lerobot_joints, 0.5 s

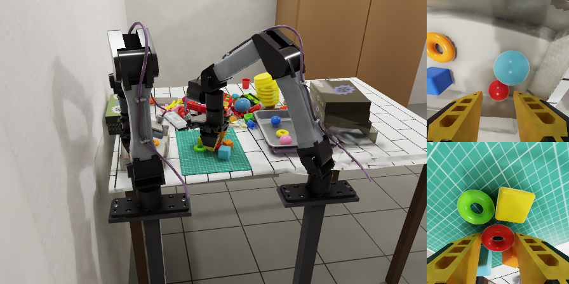R joints 42 118 83 -55 0 -16, 282 21 23, 0 0 -100, 84 -54 0, 46. L joints 12 89 52 -50 0 97, 251 284 43, 4 1 -100, -100 -9 -4, 44. Camera -756 165 603, 87 -12 -48, -13 -99 0
{"right_j1.pos": 41.8, "right_j2.pos": 117.8, "right_j3.pos": 83.0, "right_j4.pos": -55.3, "right_j5.pos": 0.0, "right_j6.pos": -15.7, "right_grip.pos": 50, "left_j1.pos": 11.9, "left_j2.pos": 89.0, "left_j3.pos": 51.7, "left_j4.pos": -50.2, "left_j5.pos": 0.2, "left_j6.pos": 97.1, "left_grip.pos": 48}

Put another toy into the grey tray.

{"right_j1.pos": 24.5, "right_j2.pos": 98.4, "right_j3.pos": 72.9, "right_j4.pos": -62.1, "right_j5.pos": 0.3, "right_j6.pos": -45.3, "right_grip.pos": 0, "left_j1.pos": -3.7, "left_j2.pos": 83.9, "left_j3.pos": 62.5, "left_j4.pos": -63.6, "left_j5.pos": -0.2, "left_j6.pos": 69.4, "left_grip.pos": 70}
